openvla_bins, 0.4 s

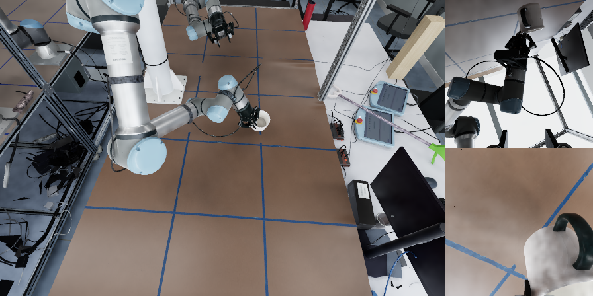R 167 -115 1166, 49 51 71, 73 -68 -1, 10. L 8 -504 1085, 21 89 -41, 93 -31 -20, 50. Camera 1001, 1 -57 -82

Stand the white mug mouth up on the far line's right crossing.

132 151 118 84 118 120 0 128 128 128 128 128 128 145
